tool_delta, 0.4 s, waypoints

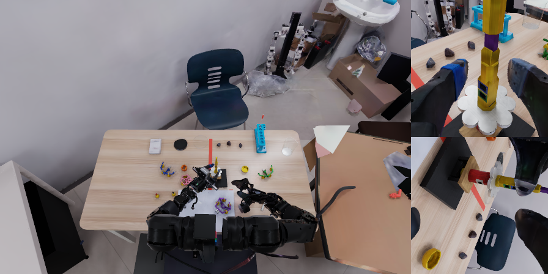R 127 1133 411, -75 45 50, -36 -90 26, 80. L 35 1105 506, 68 5 73, 73 0 -68, 36. Camera 1249, -1 85 53, 100 2 0

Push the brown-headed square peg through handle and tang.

R499499499499496506460 L503500490501502500501
